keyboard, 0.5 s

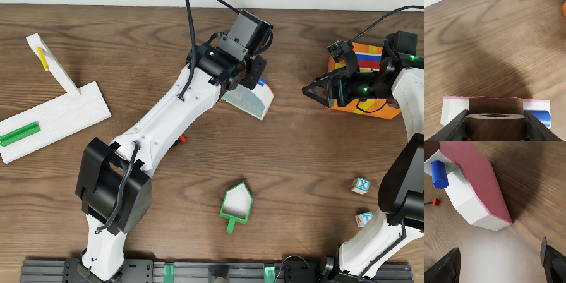R 250 737 392, -72 63 29, 65 47 60, 60. L 89 693 426, 29 79 54, 88 1 -48, 40. Camera 892, 2 95 33, 100 -2 0

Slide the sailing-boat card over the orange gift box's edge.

R> d119 r17 w58 e28 l20 L> a22 r37 s7 k2 q5 j1 x40
